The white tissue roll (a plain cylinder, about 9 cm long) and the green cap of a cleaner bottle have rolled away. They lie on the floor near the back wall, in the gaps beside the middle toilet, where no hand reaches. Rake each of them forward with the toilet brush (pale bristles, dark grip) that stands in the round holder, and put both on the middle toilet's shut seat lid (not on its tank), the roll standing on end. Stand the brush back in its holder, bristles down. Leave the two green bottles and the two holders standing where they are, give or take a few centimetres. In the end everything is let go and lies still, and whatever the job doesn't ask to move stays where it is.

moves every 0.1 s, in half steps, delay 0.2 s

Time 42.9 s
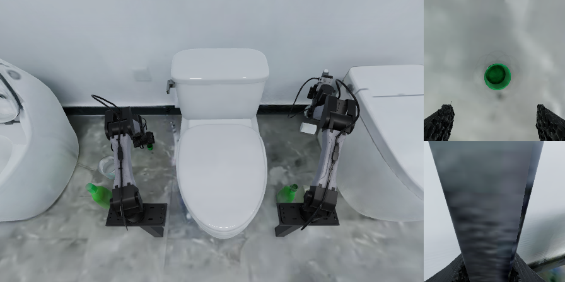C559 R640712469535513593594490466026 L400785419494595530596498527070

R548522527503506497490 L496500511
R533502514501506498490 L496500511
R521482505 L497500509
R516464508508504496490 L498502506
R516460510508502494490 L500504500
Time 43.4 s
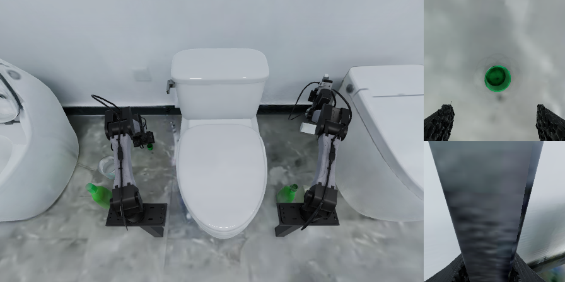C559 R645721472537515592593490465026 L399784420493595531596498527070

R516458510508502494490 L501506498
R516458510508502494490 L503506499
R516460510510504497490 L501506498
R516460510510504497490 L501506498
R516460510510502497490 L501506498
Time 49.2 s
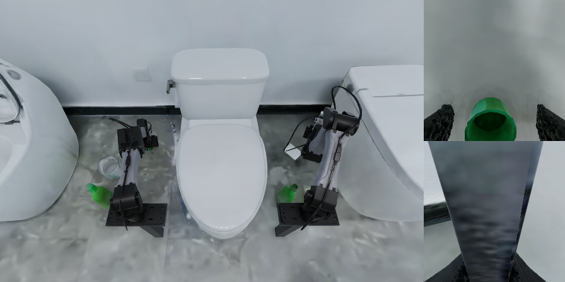C559 R635737421545531584589488457026 L400805425494597525597500524070

R495490502 L501500490
R494494498 L501500490
R494494498 L501500490
R494494498 L501500490
R494494498 L501500490
R494494498 L501500490
R494494498 L501500490
R494494498 L501500492
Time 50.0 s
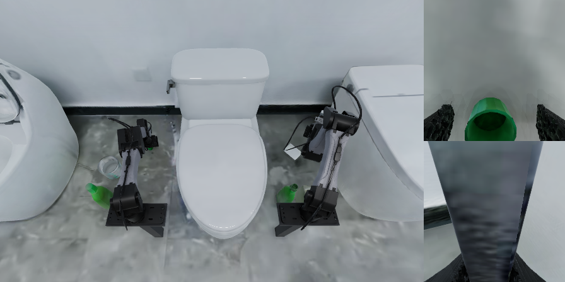C559 R635736422545531584589488457026 L400805425494597525597500524070

R494494498 L500500494
R496492501
R496488505
R497486508
R497486508
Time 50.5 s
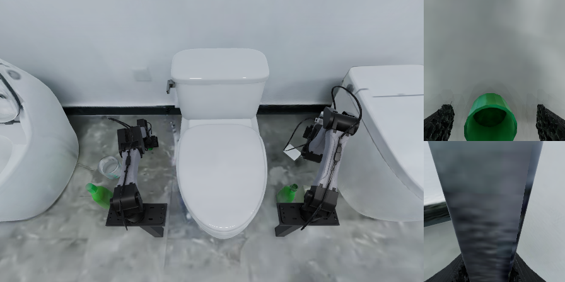C559 R635738421545533583589489456026 L400805423495597523597500524070

R497486508 L499496502
R498486506 L499496504
R498488506 L499496504
R499490504 L499496504
R499496502 L499496504
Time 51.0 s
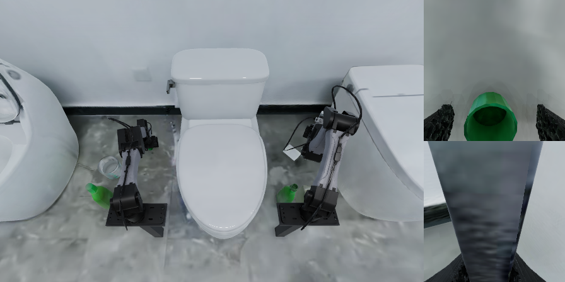C559 R635736421544532584589490456026 L401805423495597523597500524070

L499496504
R499496502 L499496504
R497496501 L499496504
L499496504
L499496504
R499496502 L499496504
R499496502 L499496504
R499496502 L499498504
R499496502 L499496504
R499496502 L499496504503500499460
R499496502 L499496504503500499460
L499498502500500500460
L499498502500500500466
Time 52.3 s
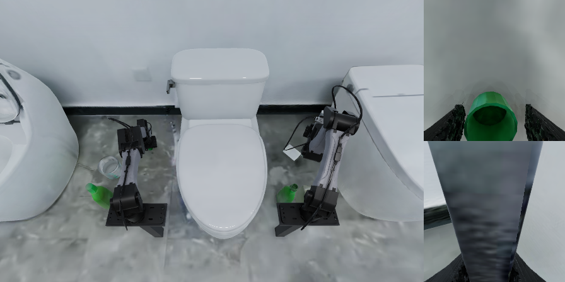C559 R635736421544532584589490456026 L401805423495597523597499525035

L499498502501500498466
L499496504503500499466
L499496504
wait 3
R499458504508498494490 L501444496
R497414508518496489490 L503390492
R497362509521496488490 L501340496
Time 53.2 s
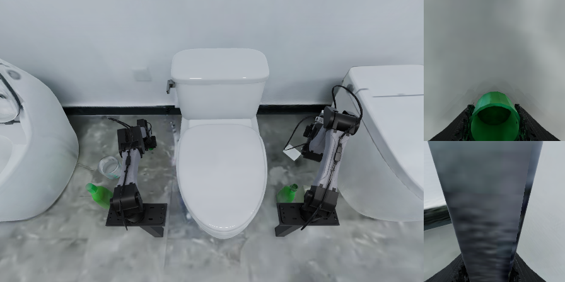C559 R635735421544532584589490456026 L401805422495597523597499525035

R499322515523496489490 L488296549518500504490
R496302511520496490490 L480276578529500508490
R490312505515494493490 L482280570527500507490
R475344485505490498490 L491296537520502505490
R462378468495488502490 L501314509514504503490
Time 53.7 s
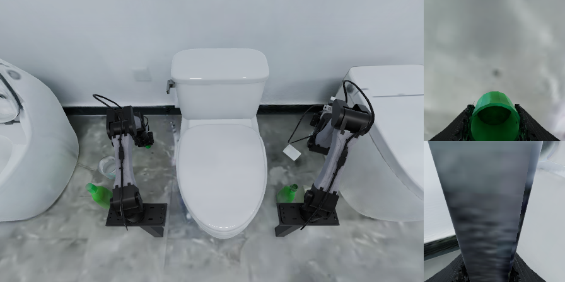C559 R635699423545515588589491455026 L402775416496598518597499525035

R447398452490484505490 L513324481509508503490
R436402446491480508490 L519324470508510503490
R431402442493478508490 L526324460508514503490
R431402442492476510490 L533324459509518503490
R429408442492476512490 L543330447512522502490
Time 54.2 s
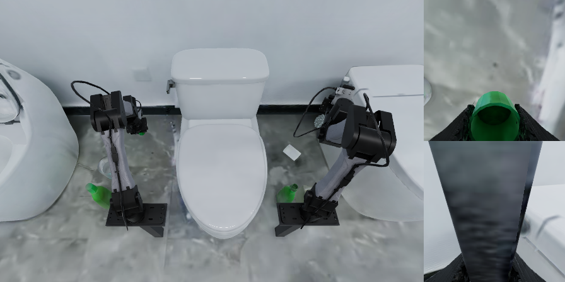C559 R626666413538508592592493462026 L403742413495597524597499524035

R427414441489476513490 L549336438512526502490
R420424443485472514490 L549342430512528502490
R414428447483470513490 L551344431512528502490
R409422452481466512490 L556346430510528501490
R404406454483464511490 L559348427511530499490
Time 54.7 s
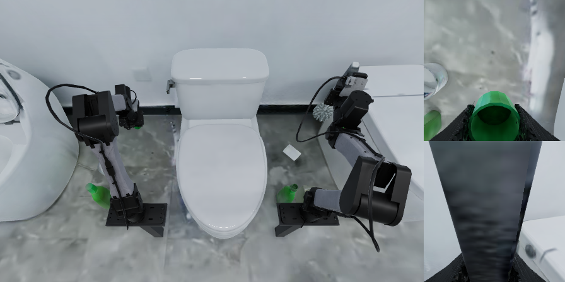C559 R610637398522504597598497478026 L411708399494594533599502513035

R396402452484460509490 L572358419507534498490
R390406452485458507490 L582368410505536498490
R383414452481456506490 L606392405501542496490
R382420451480456504490 L624412403498548495490
R420454468482468504490 L644442406493554496490
